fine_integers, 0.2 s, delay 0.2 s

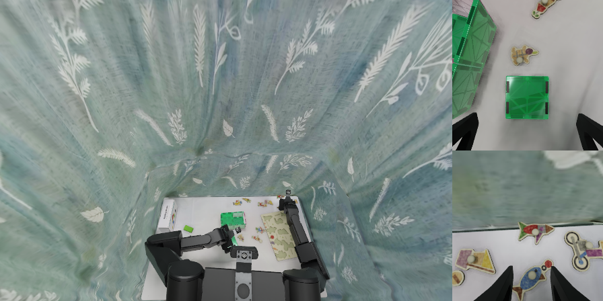R 538 -312 82, 71 1 -70, 1 -100 -1, 34. L 263 43 110, 18 -38 -91, -91 -42 0, 91. Camera -60 57 1300, 65 3 -76, 5 -100 0
53762,-31246,8206,-28921,-39,-12076,3367,26252,4317,11041,24059,-15455,5398,9052

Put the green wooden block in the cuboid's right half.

53670,-31311,7924,-28998,11,-11899,3361,26285,4320,11061,24070,-15435,5398,9090
